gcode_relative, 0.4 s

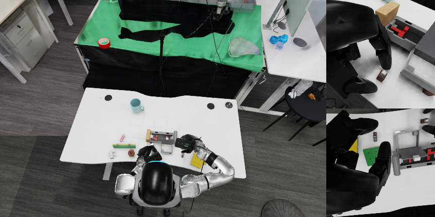R 240 -122 170, -37 48 -80, 92 30 -26, 27, tips -10 66 131, -8 103 129, -48 45 63. L 237 32 18, 0 -54 -84, -100 2 -2, 33, tips 5 -68 132, 5 -105 131, -40 -46 63. Camera -133 -16 1255, 51 1 -86, 5 -100 2

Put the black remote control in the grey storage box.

T1 G91 G1 X1.5 Y-4.4 Z-23.0 A-6.7 B-8.8 C11.2 S34.2
T2 G91 G1 X3.6 Y-5.1 Z24.9 A-0.8 B-1.7 C-0.7 S40.0
